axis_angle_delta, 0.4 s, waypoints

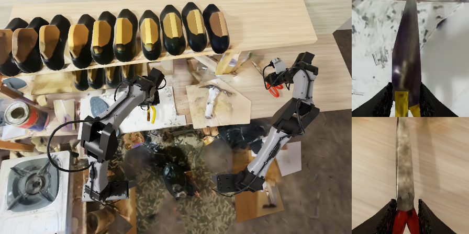R 519 -553 22, 42 16 -89, 33 -94 -2, 27. L 408 98 53, 17 11 -98, 10 -99 -9, 31. Camera 67 -20 878, 30 -2 -96, -6 -100 0

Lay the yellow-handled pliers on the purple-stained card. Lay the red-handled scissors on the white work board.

right position: -4.8 2.7 6.8; rotation: 0.12 -0.39 0.91 2.7; gripper: 0.0
left position: -0.8 6.7 4.5; rotation: -0.54 -0.79 0.30 2.3; gripper: 0.0
